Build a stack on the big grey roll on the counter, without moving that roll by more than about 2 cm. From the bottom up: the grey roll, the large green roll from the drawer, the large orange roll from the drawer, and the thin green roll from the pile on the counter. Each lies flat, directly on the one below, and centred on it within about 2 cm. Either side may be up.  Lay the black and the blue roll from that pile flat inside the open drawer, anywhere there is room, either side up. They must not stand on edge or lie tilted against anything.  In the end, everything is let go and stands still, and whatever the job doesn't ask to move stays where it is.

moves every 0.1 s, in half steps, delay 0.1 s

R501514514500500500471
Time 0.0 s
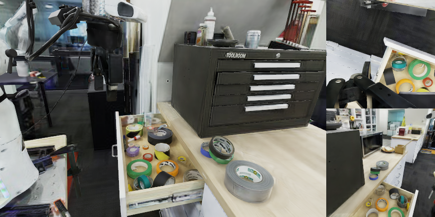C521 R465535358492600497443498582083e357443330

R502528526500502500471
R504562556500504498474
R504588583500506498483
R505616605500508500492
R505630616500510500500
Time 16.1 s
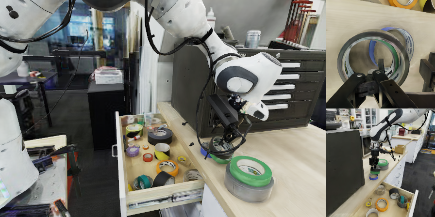C521 R557591410478592533468462587049e468472362

hold
hold
hold
hold
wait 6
R498496500500500500460
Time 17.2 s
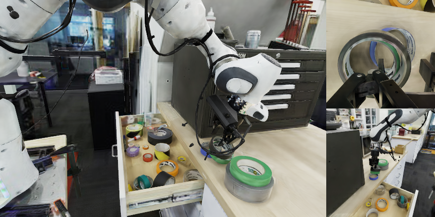C521 R557591410478592532469462587049e469473362

R498496500500500500460
R498496500500500500460
R496496501500500500463
R496494501500500500472
R496494501500500500481
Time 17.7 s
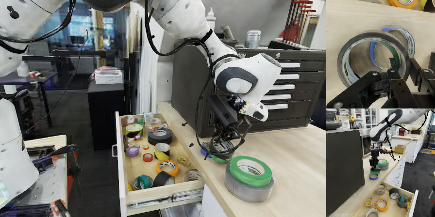C521 R556591410478592532469462587013e468472362

R497478495500500500487
R500462490500500500487
R475442487498498500487
R446428485498498500490
R398438493496494499490
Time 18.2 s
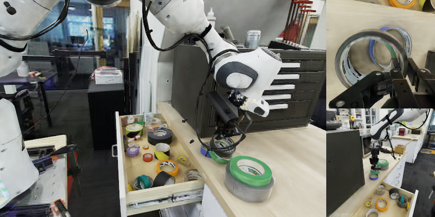C521 R555585409480593532468463587012e465467362

R363450501493492497490
R336490517490490492490
R321524533487488488490
R319556542487484486490
R324574547484484485490
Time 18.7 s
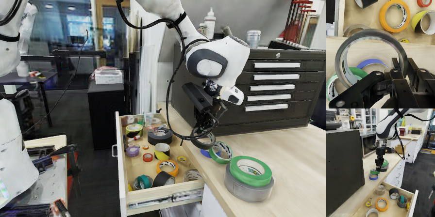C521 R530585413482595525462470588012e452453365

R338584546484484485490
R351588547482482483490
R361592549482482483490
R368594553484482483490
R377604555484482483490
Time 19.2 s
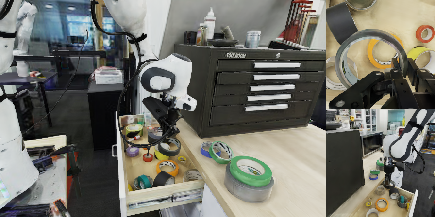C521 R500603422489599512451484586012e445450375

R385614556484482485490
R397626553485484487490
R407634551487486488490
R430632544490488490490
R449626538492490492490
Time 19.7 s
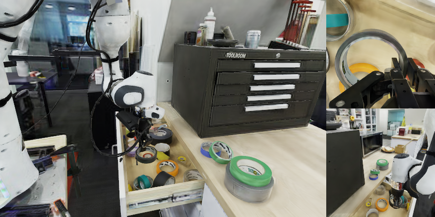C521 R476622430497600503443496582012e443458392

R477608527494492493490
R499592525497494497490
R515564523
R519542522
R519528522
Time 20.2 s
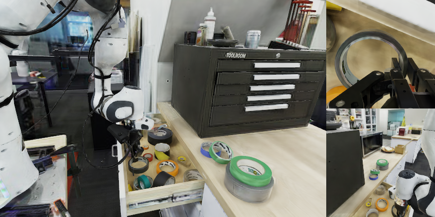C521 R471635430500600500441500581012e443468403

R515520523
R511518524
R509518523
R506518517
R502516510
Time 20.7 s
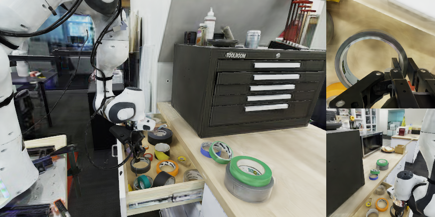C521 R473637433501600500440500580012e443470404

R499510504
R498504502
hold
R498494500
R496494499
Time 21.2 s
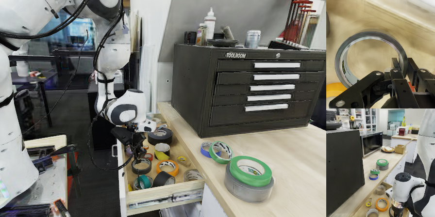C521 R474639433500600500440500580012e444472404

R496494499
R496494499
R496494499
R498494498
R498494498
R498494498
R498494498
R497496497
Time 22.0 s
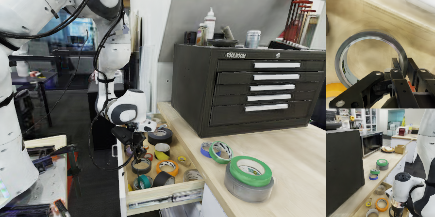C521 R474638434500600500440500580012e445472404

R497496497
R497498497
R497498497
hold
hold
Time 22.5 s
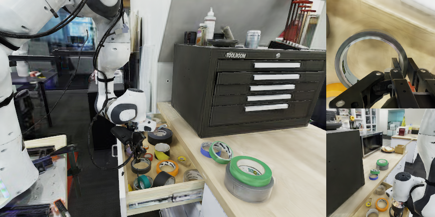C521 R473638433499600500440500580012e444472404

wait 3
R505512505
R508522508
R508530508
R508540508
R508546508
R510548508
R510542510
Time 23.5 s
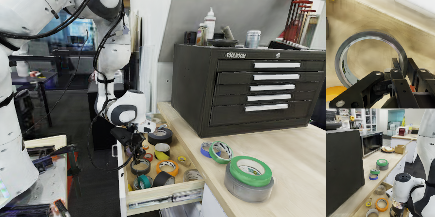C521 R473640433499600499440500580012e445473405

R510534510
R513526512
R513522512
R513520512
R513520512
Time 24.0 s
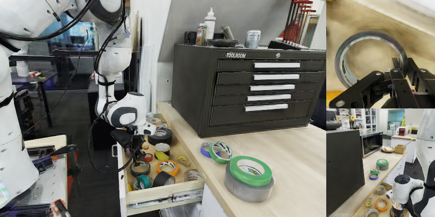C521 R473642433499600499440500580012e446475405

R510520510
R506516507
R503510503
R500504502
hold
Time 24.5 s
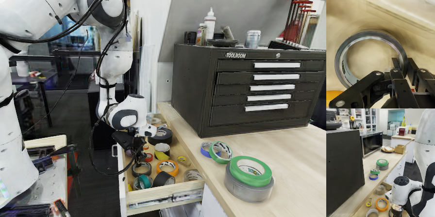C521 R474644434500600500440500580012e447477406

hold
R500500500500500500540
R500500502500500500540
R500500500500500500539
R500498498500500500530
